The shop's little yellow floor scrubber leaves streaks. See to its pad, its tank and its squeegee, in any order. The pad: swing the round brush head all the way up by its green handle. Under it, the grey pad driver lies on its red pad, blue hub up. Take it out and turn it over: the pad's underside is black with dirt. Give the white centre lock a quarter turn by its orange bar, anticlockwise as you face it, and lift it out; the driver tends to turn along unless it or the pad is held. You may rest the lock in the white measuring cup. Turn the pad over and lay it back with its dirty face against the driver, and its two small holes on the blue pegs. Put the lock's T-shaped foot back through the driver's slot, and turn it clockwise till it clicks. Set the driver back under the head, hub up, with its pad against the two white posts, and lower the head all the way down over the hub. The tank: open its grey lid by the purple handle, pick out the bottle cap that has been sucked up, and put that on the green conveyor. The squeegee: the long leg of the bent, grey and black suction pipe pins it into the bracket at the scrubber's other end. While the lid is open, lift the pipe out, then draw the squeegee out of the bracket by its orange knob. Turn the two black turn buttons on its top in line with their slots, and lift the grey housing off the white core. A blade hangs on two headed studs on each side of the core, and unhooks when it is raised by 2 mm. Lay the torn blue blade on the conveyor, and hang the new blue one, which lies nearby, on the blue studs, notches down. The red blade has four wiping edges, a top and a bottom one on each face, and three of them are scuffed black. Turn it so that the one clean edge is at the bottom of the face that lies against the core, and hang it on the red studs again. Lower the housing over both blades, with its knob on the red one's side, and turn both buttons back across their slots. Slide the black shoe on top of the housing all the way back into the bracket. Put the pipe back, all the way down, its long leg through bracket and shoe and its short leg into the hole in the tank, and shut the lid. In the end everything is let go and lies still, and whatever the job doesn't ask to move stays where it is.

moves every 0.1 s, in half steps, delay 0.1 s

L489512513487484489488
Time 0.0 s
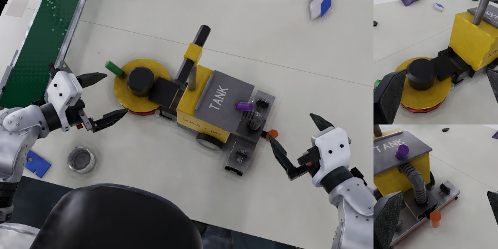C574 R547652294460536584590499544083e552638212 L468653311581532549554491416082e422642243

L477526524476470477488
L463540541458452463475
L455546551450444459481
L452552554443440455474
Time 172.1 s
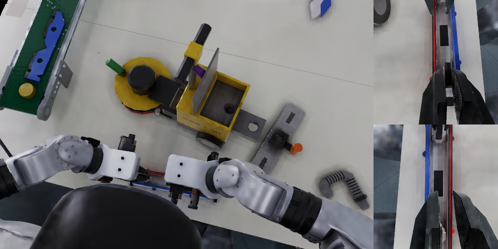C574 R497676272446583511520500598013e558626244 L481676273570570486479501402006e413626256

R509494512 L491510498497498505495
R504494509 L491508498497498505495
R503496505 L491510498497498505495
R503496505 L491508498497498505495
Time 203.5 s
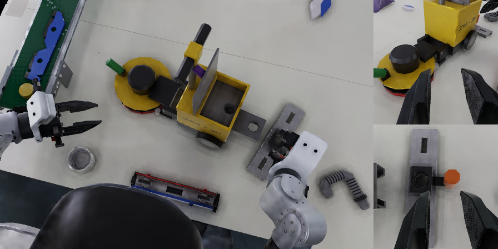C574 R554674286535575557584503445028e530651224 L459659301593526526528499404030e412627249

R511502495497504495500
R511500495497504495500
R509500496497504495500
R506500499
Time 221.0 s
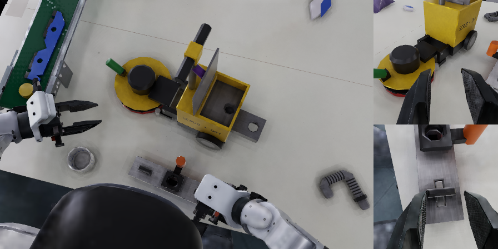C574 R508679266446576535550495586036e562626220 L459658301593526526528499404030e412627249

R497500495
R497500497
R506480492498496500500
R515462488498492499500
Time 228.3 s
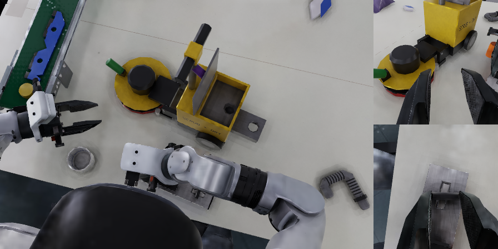C574 R477679278442580518528498596026e541635253 L459658301593526526528499404030e412627249

R509500502503558512500
R508500500501534506490e483538451
R508500500502514500490e490518476
R508502498501502496504
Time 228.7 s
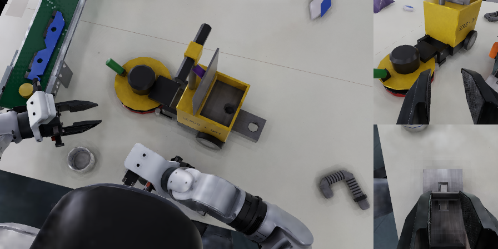C574 R477679278444576532550500587026e539643244 L459658301593526526528499404030e412627249

R505502497
R503502495
R503502495
R503502495
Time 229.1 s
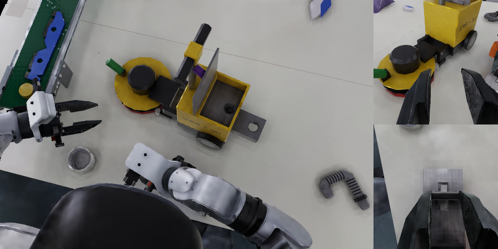C574 R478679279445577533551499586026e539644243 L459658301593526526528499404030e412627249

R501502496
R499500496500498500490
R499500496
R499500496500498500504
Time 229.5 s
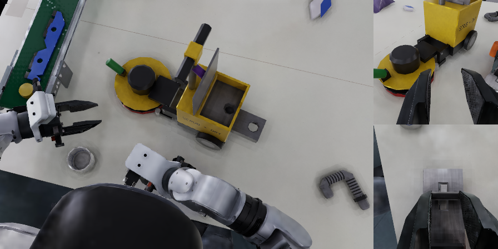C574 R478679278445577533551499586026e539644243 L459658301593526526528499404030e412627249

R499500496
hold
R498500499498500500514
R498500499498500500511
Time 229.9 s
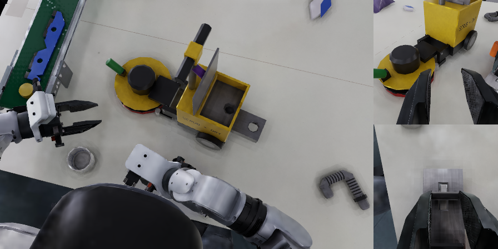C574 R478679278446577533550498586029e539644243 L459658301593526526528499404030e412627249

R498500500500500500507
hold
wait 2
R509484494
R522470488
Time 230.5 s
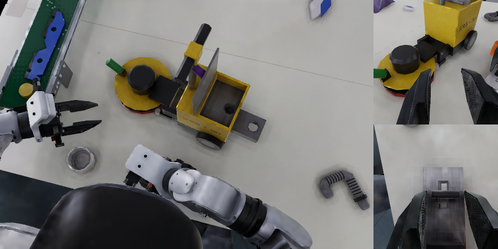C574 R479679278446578533550498586036e540643243 L459658301593526526528499404030e412627249

R540446494503494503500
R553432505508488506500
R561442511508484506493
R553456513506486507493
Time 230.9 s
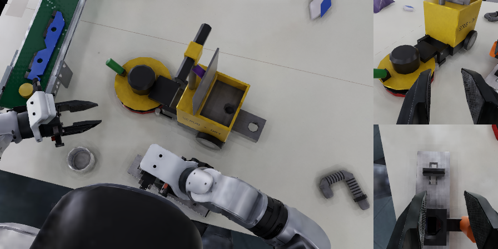C574 R489672277446578531546497589034e547638242 L459658301593526526528499404030e412627249

R543470516504488507500
R531474517504490507500
R519480518505496505500
R518488514505498505500
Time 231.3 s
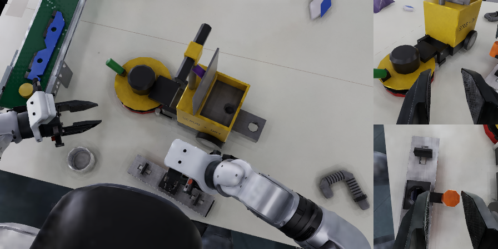C574 R496669278442577527541499591030e556631240 L459658301593526526528499404030e412627249

R519494512
R524496512503500503500
R517498510
R517498510
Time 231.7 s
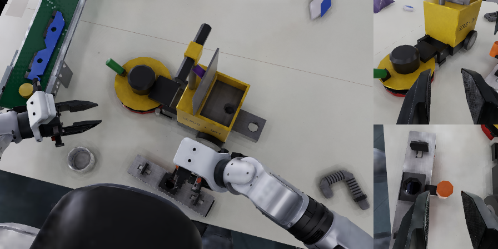C574 R499669278441576526540500592030e558629239 L459658301593526526528499404030e412627249

R519500510502500501500
R518500508
R517500508
R510496508
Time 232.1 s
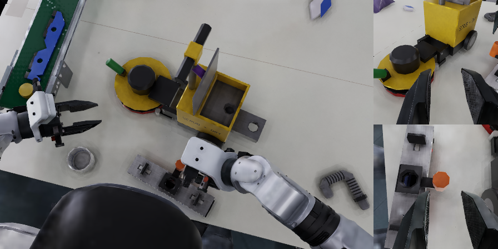C574 R501670278440576525540501592030e560628237 L459658301593526526528499404030e412627249

R506494509
R504494507
R504496507
R504496509
R504494509
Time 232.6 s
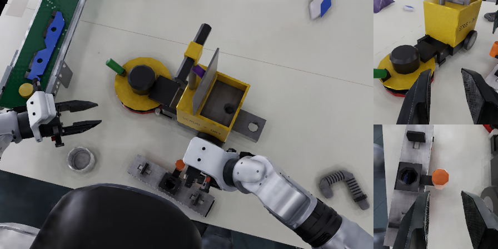C574 R502670278440576525540501592030e560627237 L459658301593526526528499404030e412627249

R504496507
R501496506
R501496504
R501498504
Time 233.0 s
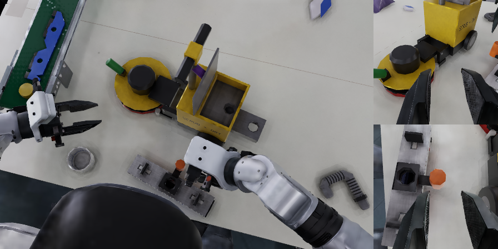C574 R502669279440576526540500592030e560627236 L459658301593526526528499404030e412627249

hold
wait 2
R487510499500508502500
R479520497502516501500
R476524494502520500500
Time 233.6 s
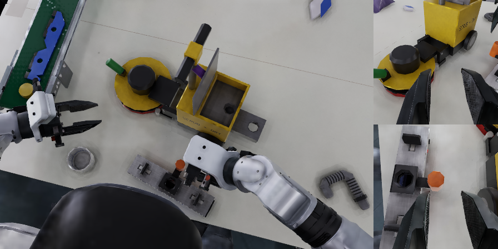C574 R501671279441575530544499590030e559629236 L459658301593526526528499404030e412627249

R484516494501514498500
R486514495500506498500
R487514497
R484516496
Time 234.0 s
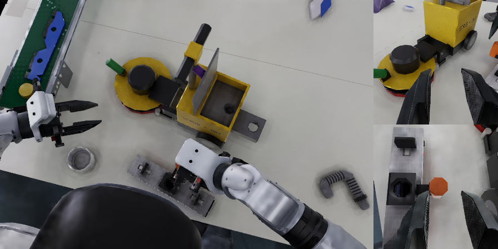C574 R499673280443575535550497587030e557633236 L459658301593526526528499404030e412627249

R489518499
R488516501
R486516502
R490512501
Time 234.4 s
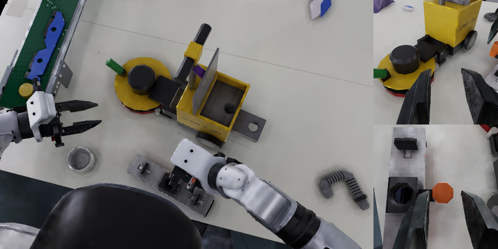C574 R497675280444575534550498587030e555634236 L459658301593526526528499404030e412627249

R493508498
R495504497
R495502497500500500479
R495500497500500500479
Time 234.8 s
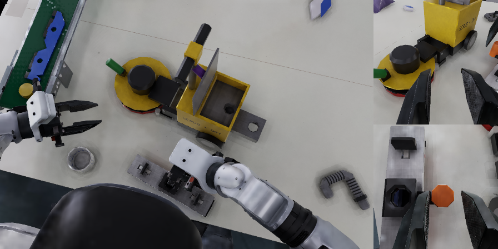C574 R496676281444575534550498587021e554635237 L459658301593526526528499404030e412627249

R495500495500500500488
R497502495498500500490
R497502495498500500490
R497502495498500500490
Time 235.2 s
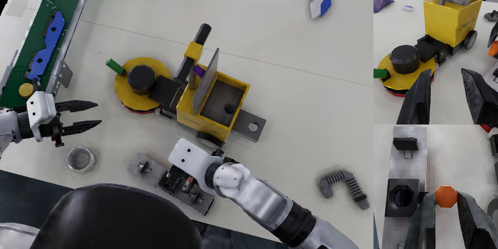C574 R496676281444575535550497586019e554635237 L459658301593526526528499404030e412627249

R499502496
R499502496
R499502496
R499502496
R499502496
R499502496
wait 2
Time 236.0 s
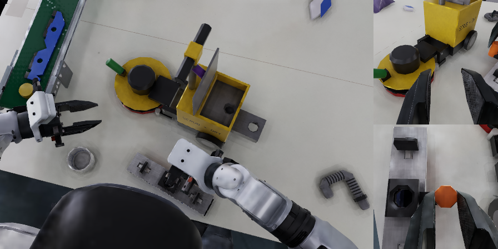C574 R496676281444575535550497586019e554635237 L459658301593526526528499404030e412627249

R501476498
R503450497
R532434490498510500490
R559424489503520503490
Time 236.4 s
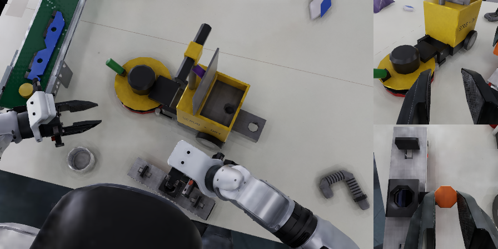C574 R497672278445577532551501586019e556633234 L459658301593526526528499404030e412627249

R595426478501532504490
R610422472503536505490
R624422476505542505490
R620418486510542508490
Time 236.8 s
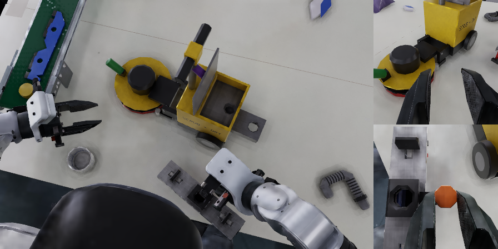C574 R518664268455581538570507571019e562625219 L459658301593526526528499404030e412627249

R626418501516548506490
R638420514521552503490e478448405
R653432531524562496490e477476434
R660444537523570492490
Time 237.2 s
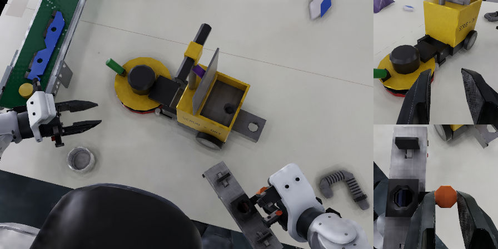C574 R537657264463579549587510549019e562615202 L459658301593526526528499404030e412627249

R642472556520580491490
R623500561513586493490
R571536585507588496490
R530566591498588499490
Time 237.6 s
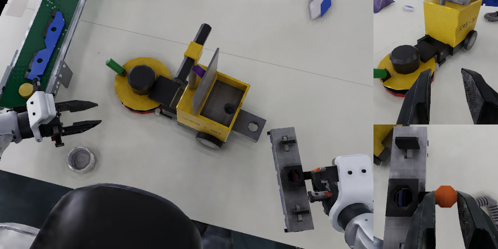C574 R562654277502573568600501496019e559622205 L459658301593526526528499404030e412627249

R487578588494572501490
R469584572490558502490
R480574542494536500490
R494562524497520497490
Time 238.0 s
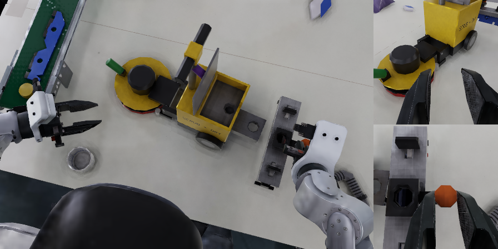C574 R555668291521576561593504463019e555636219 L459658301593526526528499404030e412627249

R511546510500510492490
R507534513505506497490
R512512514507504496490
R511500512505504497490
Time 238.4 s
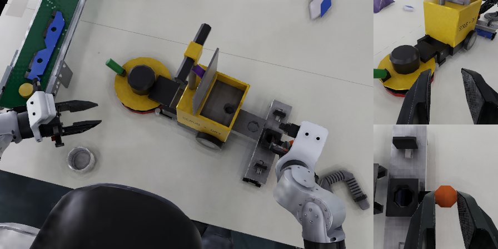C574 R555676291524576560591503460019e552640221 L459658301593526526528499404030e412627249

R512496505
R511496503
R509496504
R509496504
R509496504
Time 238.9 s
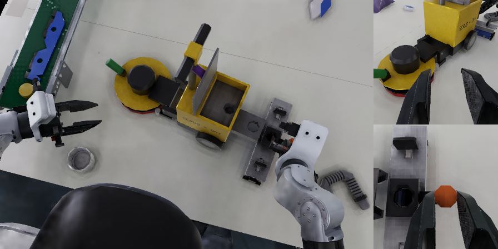C574 R555676292525576560591503459019e552640221 L459658301593526526528499404030e412627249

R509496502
R507496502
R504498501
R504498501
hold
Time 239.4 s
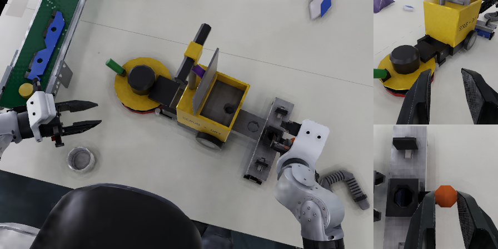C574 R556676292526576560591502459019e552640221 L459658301593526526528499404030e412627249

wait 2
R499500502500502502490
R497502503499502504490
R496502501499502504514
R494502501
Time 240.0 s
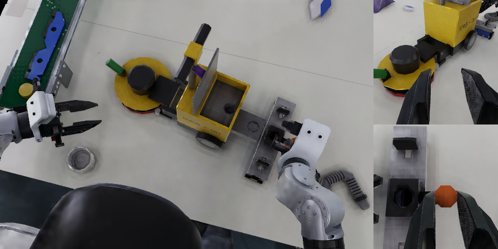C574 R557676292527576559590501457021e552640221 L459658301593526526528499404030e412627249

R492502500
R492502500499498504491
R492502502499498504489
R494502501499498502493
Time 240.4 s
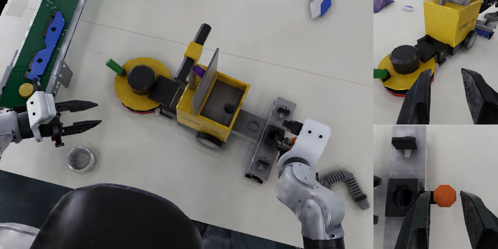C574 R557676292527576559590502457025e552640221 L459658301593526526528499404030e412627249

R496500501
hold
hold
hold
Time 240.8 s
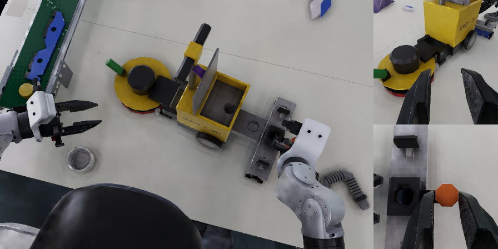C574 R556677292526577559591502458021e552641222 L459658301593526526528499404030e412627249

R489498505
R482498509
R476498510
R472498511
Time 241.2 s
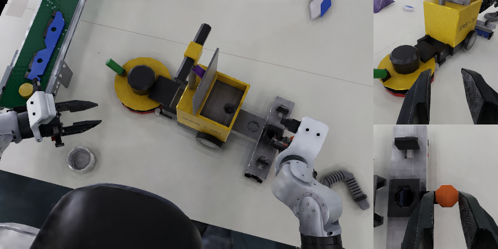C574 R555676293527577559590502457021e551641223 L459658301593526526528499404030e412627249

R470500510
R470500510
R470500510
R473500509
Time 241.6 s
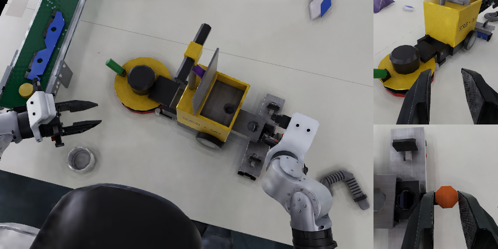C574 R551676295527577558590502457021e549643225 L459658301593526526528499404030e412627249

R477500508
R477500508
R479500507
R479500507
